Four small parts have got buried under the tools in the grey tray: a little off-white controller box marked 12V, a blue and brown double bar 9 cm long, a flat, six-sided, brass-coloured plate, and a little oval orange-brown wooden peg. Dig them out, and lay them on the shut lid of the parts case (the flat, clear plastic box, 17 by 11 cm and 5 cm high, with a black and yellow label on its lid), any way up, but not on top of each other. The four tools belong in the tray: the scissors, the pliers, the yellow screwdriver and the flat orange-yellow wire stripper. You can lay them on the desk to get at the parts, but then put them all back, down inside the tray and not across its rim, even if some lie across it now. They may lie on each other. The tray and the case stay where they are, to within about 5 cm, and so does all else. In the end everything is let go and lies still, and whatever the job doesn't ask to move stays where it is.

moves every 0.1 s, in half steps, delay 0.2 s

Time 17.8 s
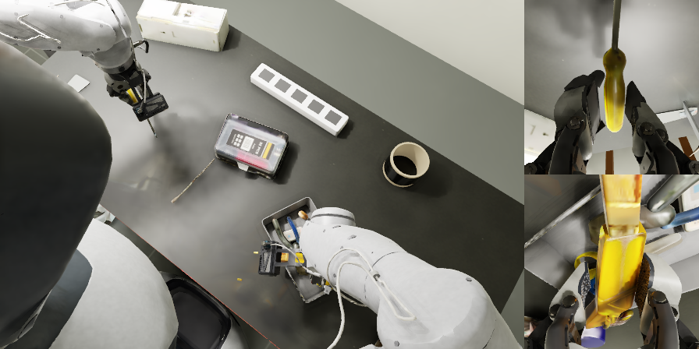C569 R529731282501600500509500600044e545600246 L427714375500600500415500447019e365607351

R500488500
R500476500
R500440500
R501412502
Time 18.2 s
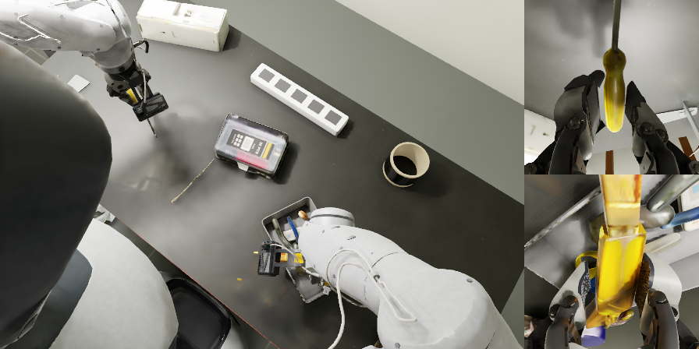C569 R529729282501600500509500600044e544597244 L427714375500600500415500447019e365607351

R505438507
R503478508e504490481
Re508504490
hold
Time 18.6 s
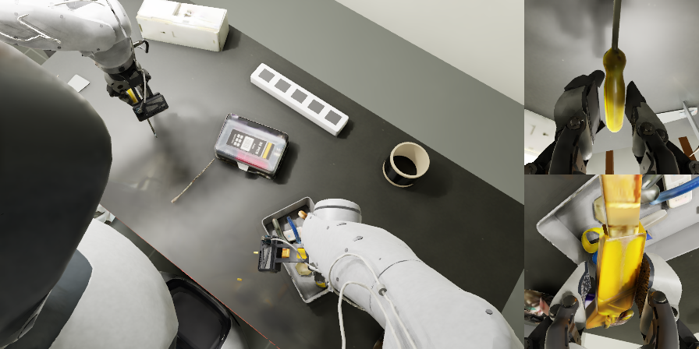C569 R529718282501600500509499600044e543591240 L427714375500600500415500447019e365607351

hold
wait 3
R521500512500510500490
R540500523500522500490
R557500536501530502490
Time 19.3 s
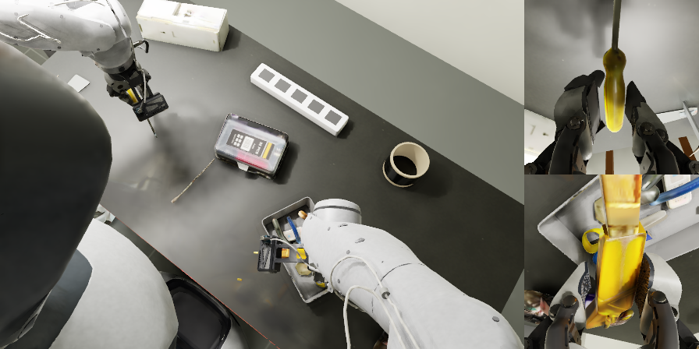C569 R530718283501600500512500599044e544592239 L427714375500600500415500447019e365607351

R564502536500532500490
R551502528500526500490
R550504526499526498490e509524503
R557506534500532500490e512528506
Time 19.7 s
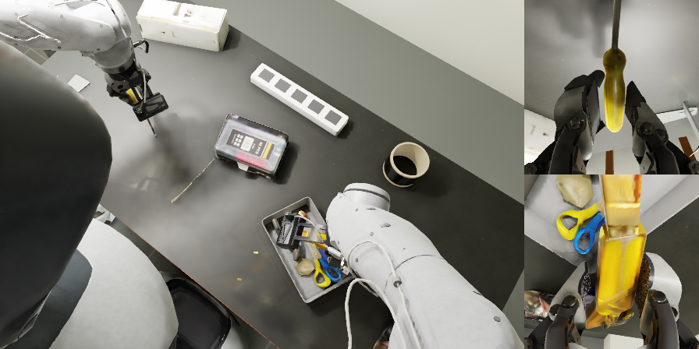C569 R541718290500600501532499595044e545595240 L427714375500600500415500447019e365607351

R543504531503524501490
R540508523502526499490
R541512525500534500490
R550528531499528498490
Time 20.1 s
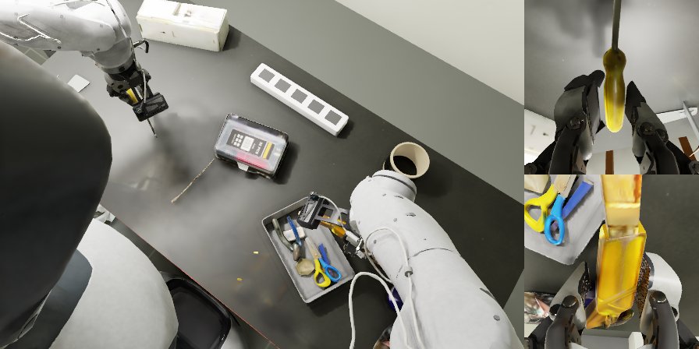C569 R549719296500600500550500586044e546599243 L427714375500600500415500447019e365607351

R548542530499518498490
R530536518500510500490
R514538510e507538510
R505540507
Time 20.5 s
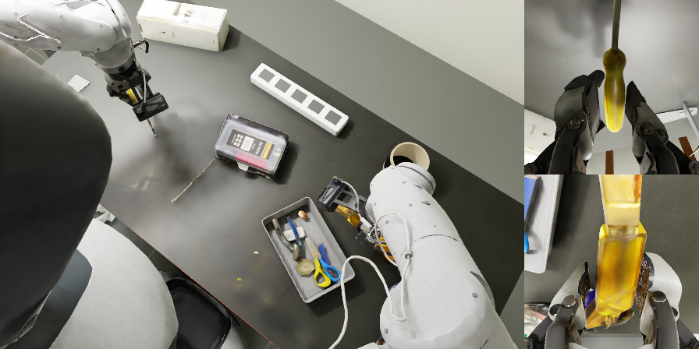C569 R559725301501600500563499578044e547606247 L427714375500600500415500447019e365607351

R501540502
R502532503
R503524505
R501520504
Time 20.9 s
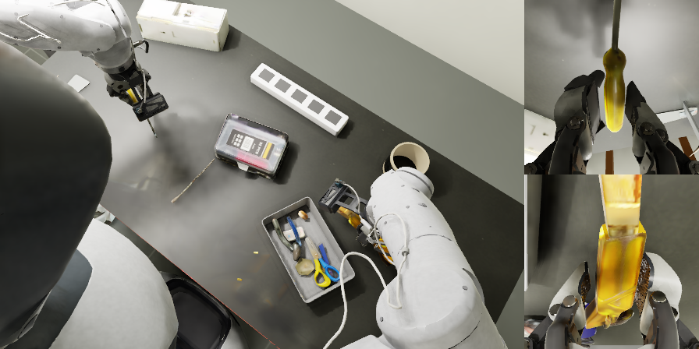C569 R559733302500600500563500578044e547612249 L427714375500600500415500447019e365607351

R501514504
R499510503
R499510503
R499512503
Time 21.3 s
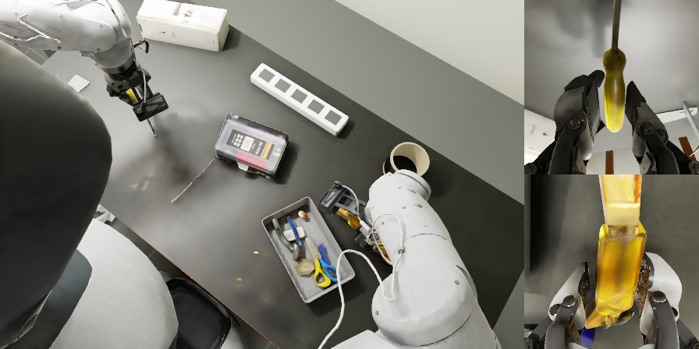C569 R560736302500600500563500578044e547615250 L427714375500600500415500447019e365607351

R499512503
R501510504
R499508506
R498504504500500500514
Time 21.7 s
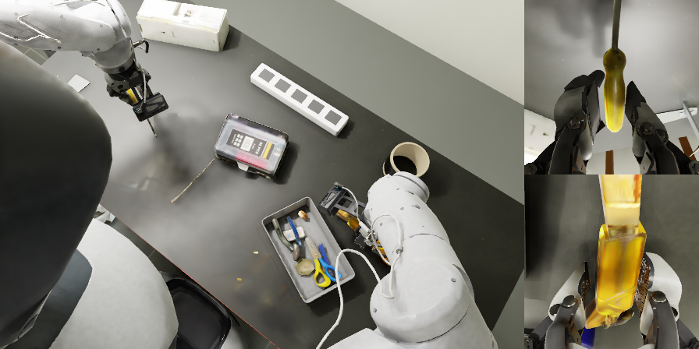C569 R560738302500600500563500578044e547616250 L427714375500600500415500447019e365607351

R499500503500500500513
R499500503500500500511
hold
hold
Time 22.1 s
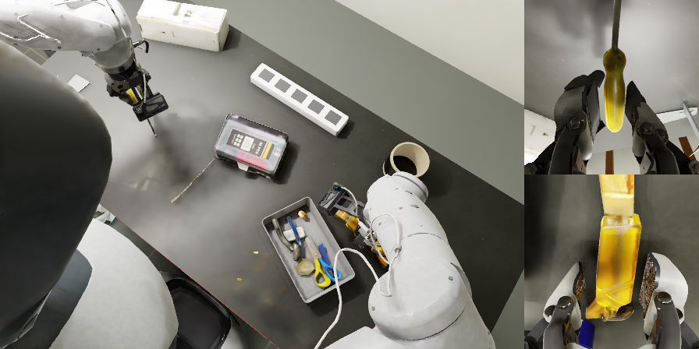C569 R560738302500600500563500578056e547617251 L427714375500600500415500447019e365607351

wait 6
R500468500
R500438500
R482420502502504499500
R458416499502508499500
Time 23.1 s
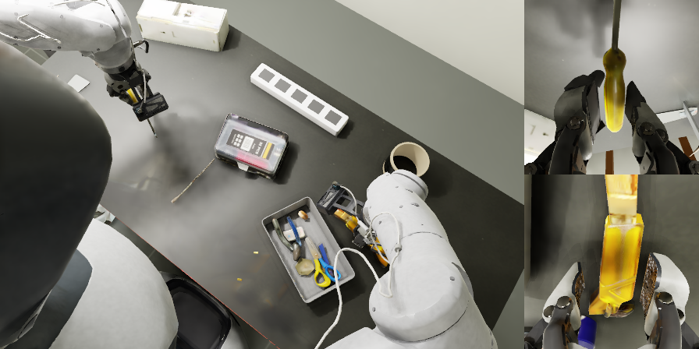C569 R559733302500600499563500578056e547613250 L427714375500600500415500447019e365607351

R438444499500518500500e500456476
R433470502500526500500e500478486
R444488500499520503500
R446494499499520503500
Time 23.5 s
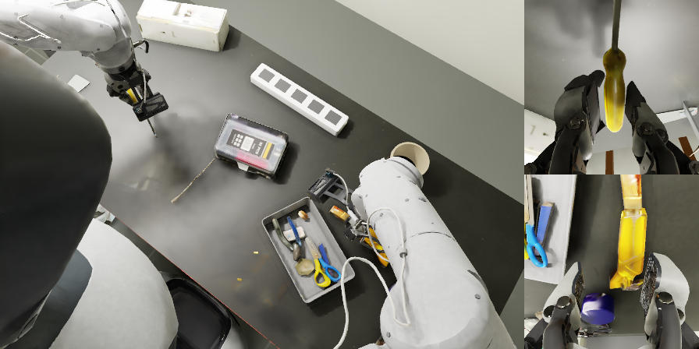C569 R548722302500600499573500568056e546604246 L427714375500600500415500447019e365607351

R437498500501524502500
R428498498498522501500
R428500498498524501500
R431502499498524501500e500510507
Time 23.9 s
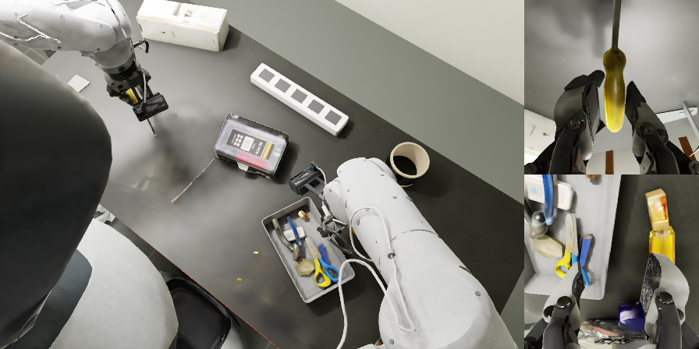C569 R536721302499600499584502554056e545603247 L427714375500600500415500447019e365607351

R446504496498518501500e504514502
R453508498499508503500
R462510497499504503500
R464510498
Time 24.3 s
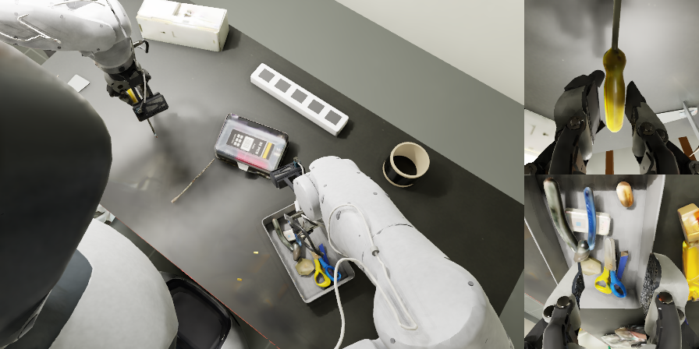C569 R525722303498600499590502543056e545604249 L427714375500600500415500447019e365607351

R470508499
R474506498
R480506499500502500500
R484506499
